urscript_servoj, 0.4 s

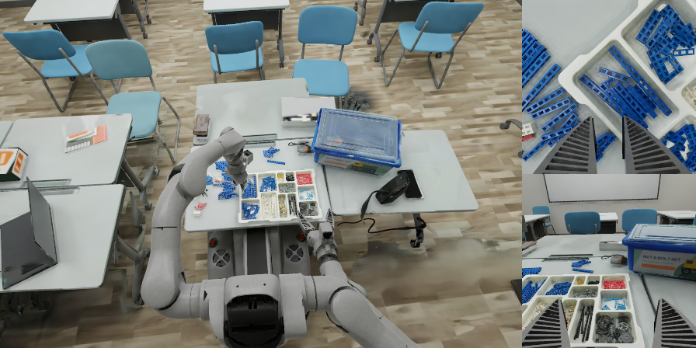R joints -167 -43 22 -164 40 -8 -35, 362 -249 158, 93 2 -37, 2 -100 -3, 119. L joints -25 -1 139 -55 -124 64 -11, 570 64 49, 5 0 -100, -67 -74 -3, 35. Camera -129 -33 1271, 53 -1 -85, -5 -100 -3
servoj([-2.9223, -0.7512, 0.3758, -2.8666, 0.6999, -0.1385, -0.6134]) # right
rq_move(2) # right
servoj([-0.4343, -0.0170, 2.4305, -0.9557, -2.1600, 1.1104, -0.1946]) # left
rq_move(181) # left

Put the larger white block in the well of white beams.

servoj([-0.4340, 0.0711, 2.4597, -0.9439, -2.1846, 1.0769, -0.1704]) # left
rq_move(176) # left
